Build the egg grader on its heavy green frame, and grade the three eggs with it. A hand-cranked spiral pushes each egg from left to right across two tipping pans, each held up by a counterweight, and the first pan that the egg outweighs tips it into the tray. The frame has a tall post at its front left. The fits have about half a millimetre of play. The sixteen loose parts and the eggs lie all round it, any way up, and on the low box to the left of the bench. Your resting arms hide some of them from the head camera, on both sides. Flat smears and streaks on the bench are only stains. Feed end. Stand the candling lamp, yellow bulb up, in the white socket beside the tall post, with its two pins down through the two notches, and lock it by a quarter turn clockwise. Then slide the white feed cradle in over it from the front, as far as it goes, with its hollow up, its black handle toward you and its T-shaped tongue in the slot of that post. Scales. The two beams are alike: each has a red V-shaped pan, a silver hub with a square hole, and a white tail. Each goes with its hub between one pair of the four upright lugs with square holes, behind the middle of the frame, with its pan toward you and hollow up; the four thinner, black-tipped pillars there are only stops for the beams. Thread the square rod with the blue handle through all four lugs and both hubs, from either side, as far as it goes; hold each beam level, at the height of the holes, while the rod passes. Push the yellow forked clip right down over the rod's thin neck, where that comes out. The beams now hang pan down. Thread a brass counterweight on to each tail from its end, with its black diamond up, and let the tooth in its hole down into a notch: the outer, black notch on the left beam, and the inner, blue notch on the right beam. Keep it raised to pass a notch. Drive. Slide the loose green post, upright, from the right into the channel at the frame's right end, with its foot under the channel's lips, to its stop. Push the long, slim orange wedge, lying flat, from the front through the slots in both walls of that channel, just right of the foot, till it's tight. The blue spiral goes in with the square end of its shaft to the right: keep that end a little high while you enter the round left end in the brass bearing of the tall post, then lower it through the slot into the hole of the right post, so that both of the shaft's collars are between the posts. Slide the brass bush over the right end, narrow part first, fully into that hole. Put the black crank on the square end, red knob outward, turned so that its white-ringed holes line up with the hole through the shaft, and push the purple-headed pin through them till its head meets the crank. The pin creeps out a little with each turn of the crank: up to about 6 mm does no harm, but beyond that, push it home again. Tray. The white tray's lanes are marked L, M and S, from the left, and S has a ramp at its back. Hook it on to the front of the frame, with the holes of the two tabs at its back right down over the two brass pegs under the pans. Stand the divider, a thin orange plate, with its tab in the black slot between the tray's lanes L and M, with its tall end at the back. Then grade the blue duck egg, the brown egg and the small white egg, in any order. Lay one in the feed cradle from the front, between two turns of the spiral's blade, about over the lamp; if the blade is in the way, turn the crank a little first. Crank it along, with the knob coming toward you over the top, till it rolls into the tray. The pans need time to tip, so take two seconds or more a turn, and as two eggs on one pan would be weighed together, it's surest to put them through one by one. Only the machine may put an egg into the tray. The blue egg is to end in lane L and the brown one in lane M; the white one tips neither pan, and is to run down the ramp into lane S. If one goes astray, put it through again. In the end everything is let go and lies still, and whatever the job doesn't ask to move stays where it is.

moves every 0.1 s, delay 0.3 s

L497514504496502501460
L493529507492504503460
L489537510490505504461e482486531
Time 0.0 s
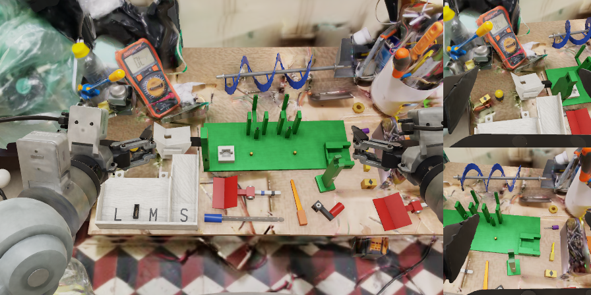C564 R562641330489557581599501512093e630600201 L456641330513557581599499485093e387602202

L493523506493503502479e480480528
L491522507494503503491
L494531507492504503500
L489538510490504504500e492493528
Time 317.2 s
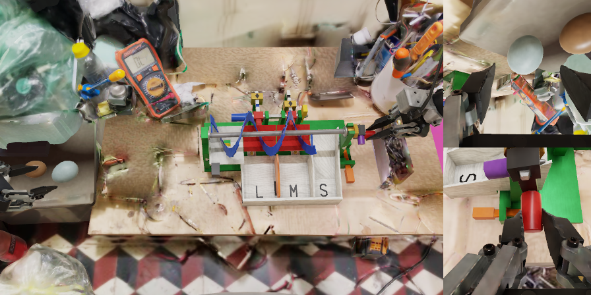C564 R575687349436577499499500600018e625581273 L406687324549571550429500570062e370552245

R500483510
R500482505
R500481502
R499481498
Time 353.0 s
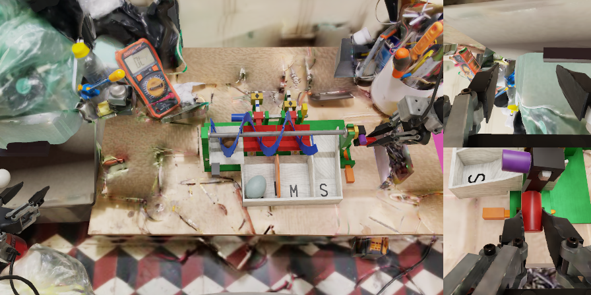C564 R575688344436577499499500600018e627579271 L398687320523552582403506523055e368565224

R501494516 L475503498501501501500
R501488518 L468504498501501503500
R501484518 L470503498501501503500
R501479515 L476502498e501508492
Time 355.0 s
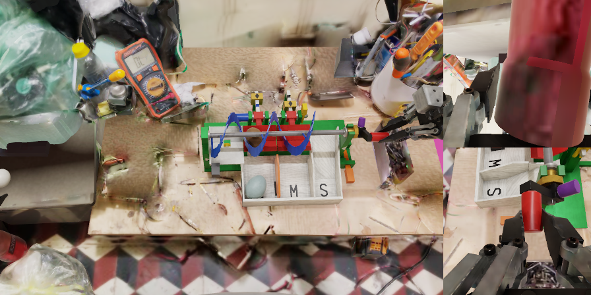C564 R575676337437577498498501600018e635571263 L378690318527550582405503530053e370571218

R500517502 L483500501500497503500e501503492
R500517506 L483499501500497502500
R501516508 L483500501500497502500
R501514512 L483500501500497503500
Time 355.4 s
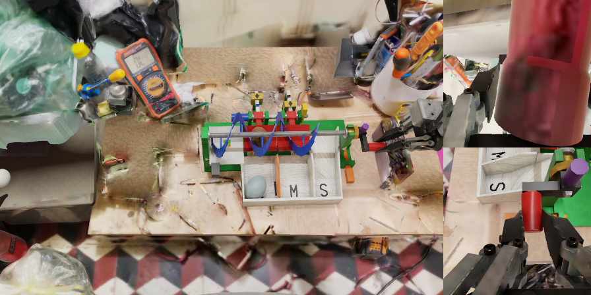C564 R575682336436577499499500600018e634574263 L378690318527550582405503530053e370571217

R501512514 L483500501500497503500
R501508516 L484500501500497503500e501502493
R501506518 L484500501500497502500e502503492
R501502519 L483500501500497502500
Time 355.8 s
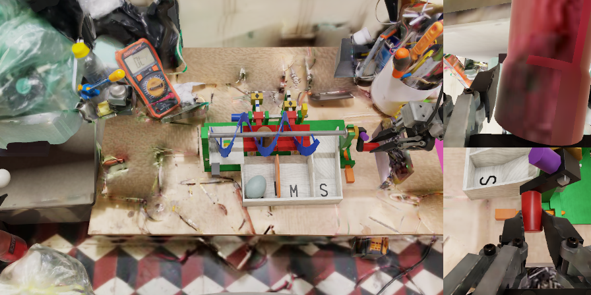C564 R575687341436577499499500600018e630578267 L378689318527550582405503530053e370572216

R502499519 L484500501499497502500
R502494519 L484501501499497502500
R502490519 L484501501499497503500e501503494
R501485518 L484500501500497503500e502504492
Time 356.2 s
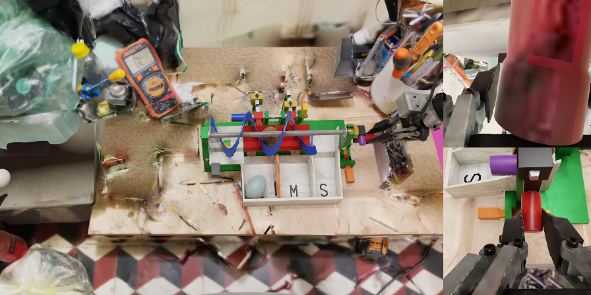C564 R575688347436577498498501600018e625581272 L378689318527550583404503529053e371573214

R501480517 L483500501500497502500
R501477513 L484500501500497502500
R500476509 L484500501500497502500
R500477502 L484501501500497502500
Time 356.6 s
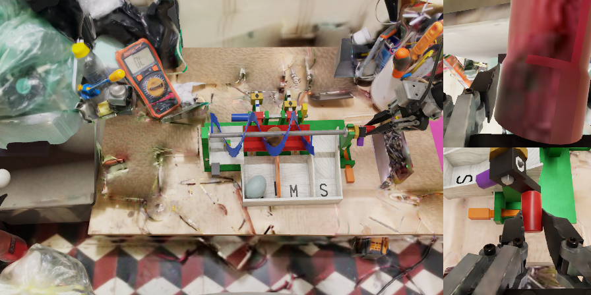C564 R575685351437577498498501600018e624580275 L378689318527550582404503529053e371573213

R499479498 L484501501499497502500e502505492
R499486498 L484501501499497502500e503505490
R499490496 L483500501500497502500
R499491494 L484500501500497503500
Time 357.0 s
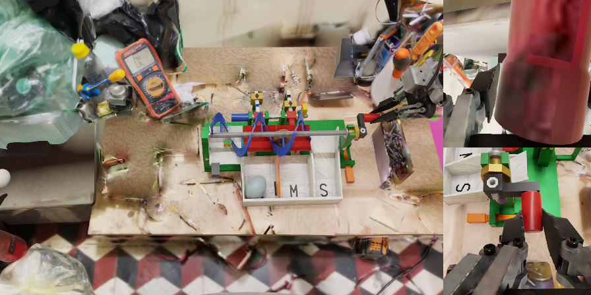C564 R575677353436577499499500600018e626577274 L378690318527550582405503530053e371574212

R499491494 L484500501500498503500
R499492494 L484500501500497502500e502504493
R499495496 L484500501500497502500e503505491
R499496495 L483500501500497502500
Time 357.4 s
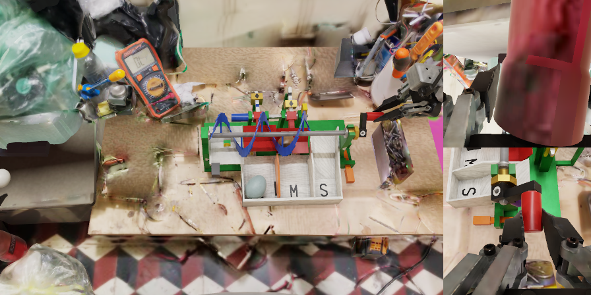C564 R575674351436577500500500600018e629574271 L378689318527550582404503529052e372576209

R500497494 L484501501499498502500
R499497493 L484501501499498503500
R499498495 L483501501499497503500e502502495
R499499497 L483500501500497502500e502503495
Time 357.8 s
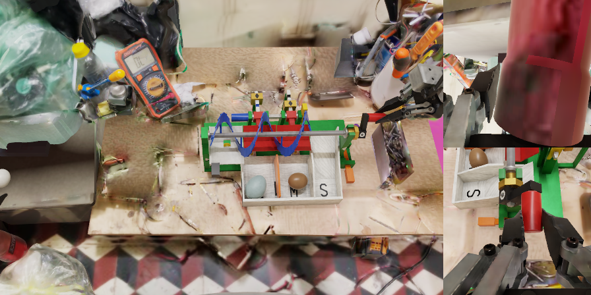C564 R575673349436577500499500600018e630573270 L378689318527550583405503530052e373577207

L483499501500496502500
L483500501500497502500
L484500501500497502500
L483501501500497502500
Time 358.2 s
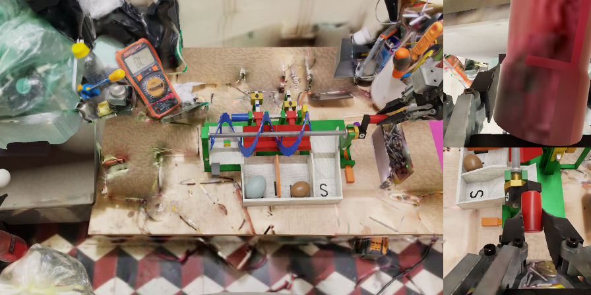C564 R575672348436577500499500600018e631573268 L378689318527550582405503530052e373578206

L483501501500497502500
L483501501500497503500
L483501501499497503500
L483501501499497502500
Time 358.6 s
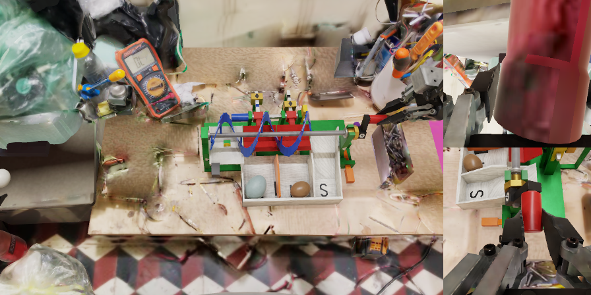C564 R575672348436577500499500600018e631573268 L378689318527550582405503530052e373578206

L492491501500497501500
L500482500500497500500
L505477501501493500500
L517477501503490499500e497478492
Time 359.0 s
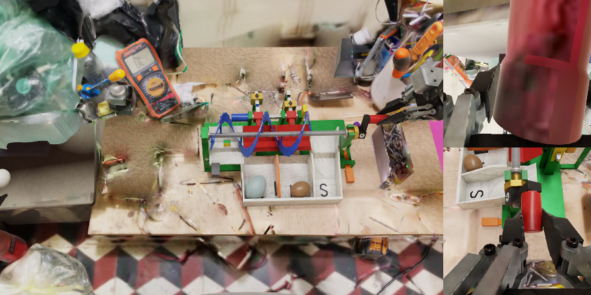C564 R575672348436577500499500600018e631573268 L378689318527550582404503529052e373575206

L519481498503486499500e501488483
L514482499503483499500
L512486502501483499500
L511490504499482499500e508510480
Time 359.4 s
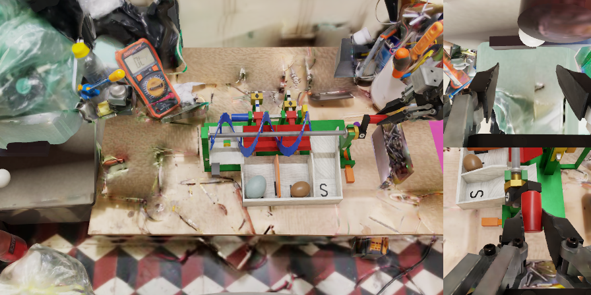C564 R575672348436577500499500600018e631573268 L377680318512548587401501513055e371568205

L509494506497482499500e509518480
L508494508497482499500
L506493511497483499500
L507497508496482499500
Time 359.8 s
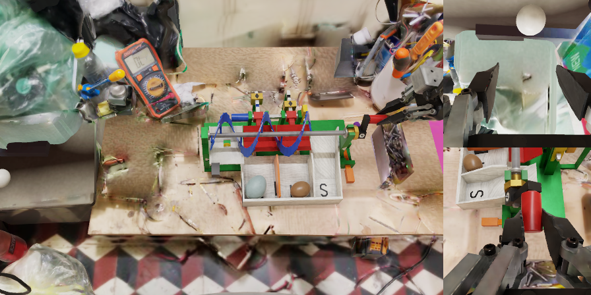C564 R575672348436577500499500600018e631573268 L379678317487550585401500485055e373570199

L507498507496482499500
L508497509496483498500
L506498509495483498500
L504498509495483498500
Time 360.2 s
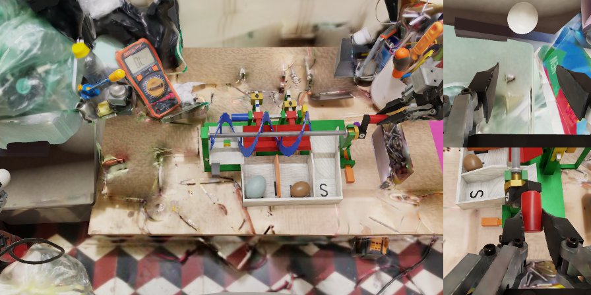C564 R575672348436577500499500600018e631573268 L379677320465555576409498459055e377581197

L505501508494483497500
L503503508493483496500
L501504508493484495500
L498506507492484495500
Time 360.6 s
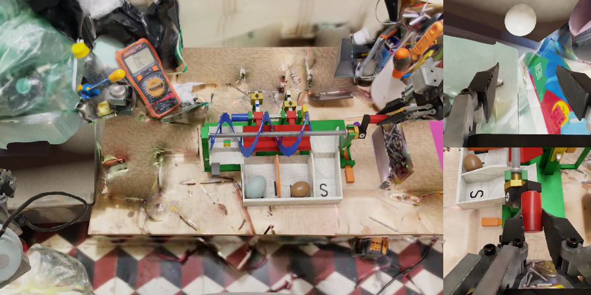C564 R575672348436577500499500600018e631573268 L379678322449563559422495438055e383596202

L498507506492486495500
L498507506493489495500e512518528
L497506504494491496500
L497506503494491496500
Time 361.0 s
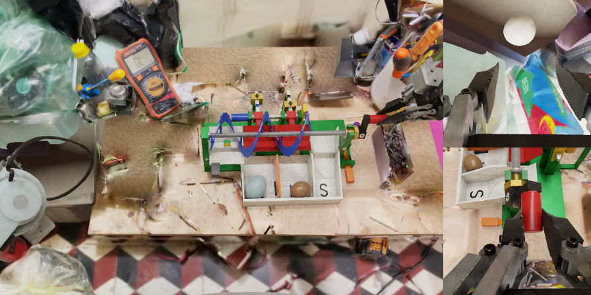C564 R575672348436577500499500600018e631573268 L379680324443572539437492423055e391609211

L498507503493490495500
L498506503493490495500
L498503503496494498500
L498501501
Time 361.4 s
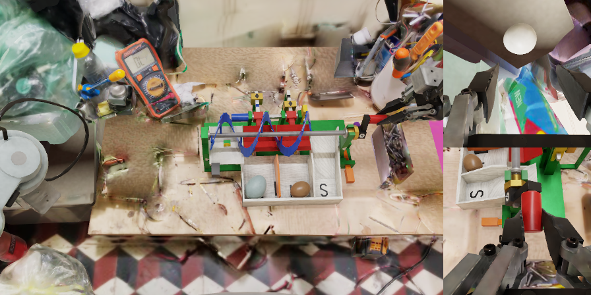C564 R575672348436577500499500600018e631573268 L379683325444579524448488416055e395615220

hold
hold
hold
L496509501
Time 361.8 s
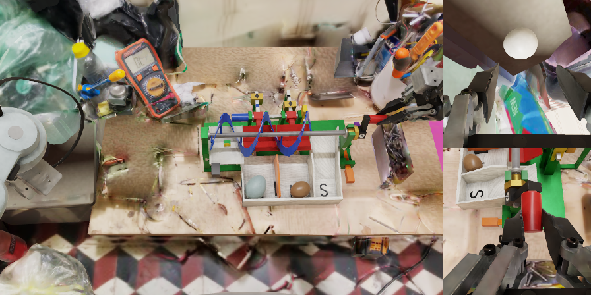C564 R575672348436577500499500600018e631573268 L378684325445581518452486413055e398617225

L494517502
L495515501
L496512501
L496510503
L497511502
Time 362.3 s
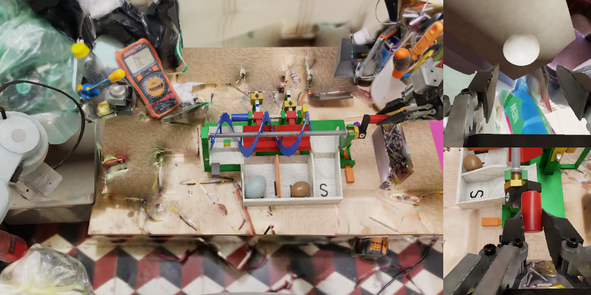C564 R575672348436577500499500600018e631573268 L377689325444581517452485414055e398618226

L498508502
L498506501e497497502
L498506501e496497502
L497506502
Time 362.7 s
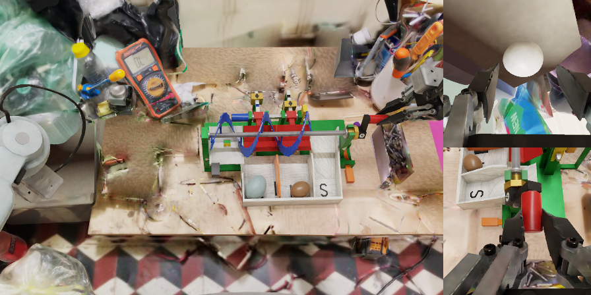C564 R575672348436577500499500600018e631573268 L376692326444581518452486414055e399618226

L497507502
L498505502
L499503501501500500460
L500501501501500500460
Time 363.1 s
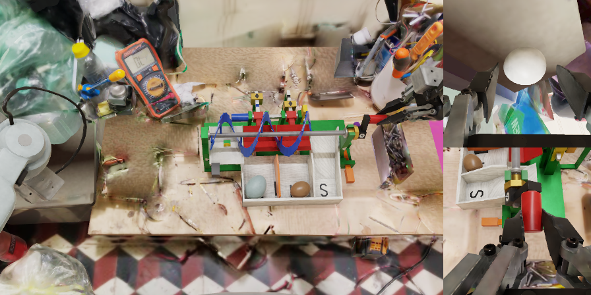C564 R575672348436577500499500600018e631573268 L375695327444581518452486414055e398618227

L500500500500500500460
L500500500500500500460
L500500500500500500460
L500500499500500500460
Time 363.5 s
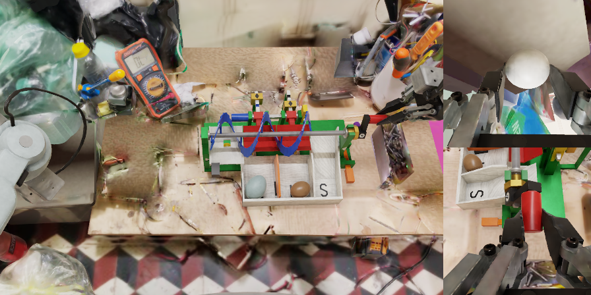C564 R575672348436577500499500600018e631573268 L375696327444581518452486413041e398618227

L505488499
L510475498
L523477502503504498490
L533487503504508498490
L535496500503508498490
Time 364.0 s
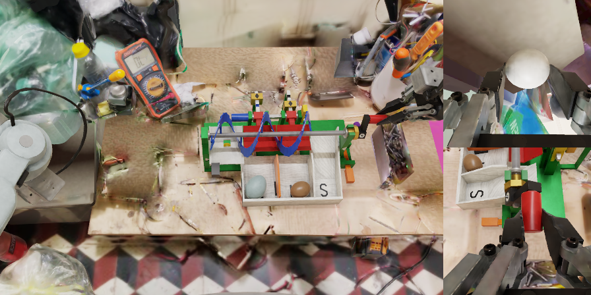C564 R575672348436577500499500600018e631573268 L376692326444581517452485413041e398618226

L536496502504507498490e496496494
L538496503504508497490e495496495
L540497502504509497490
L527498501503506498490
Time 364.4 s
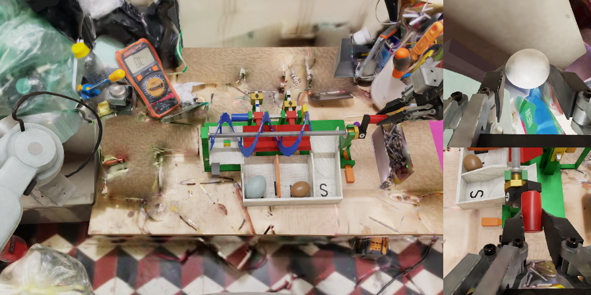C564 R575672348436577500499500600018e631573268 L388688326448581526444491418041e397617223

L528498500503506498490
L533497502503507498490
L541498501503509498490
L529498501503506498490
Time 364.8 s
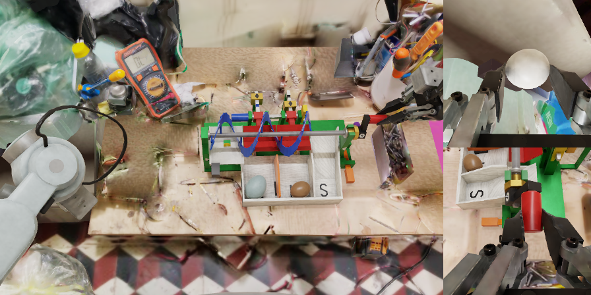C564 R575672348436577500499500600018e631573268 L399688327453581534437495423041e397617221

L529498500503506498490
L533497501504507498490
L541498500504508497490
L528498500502506498490e500500500
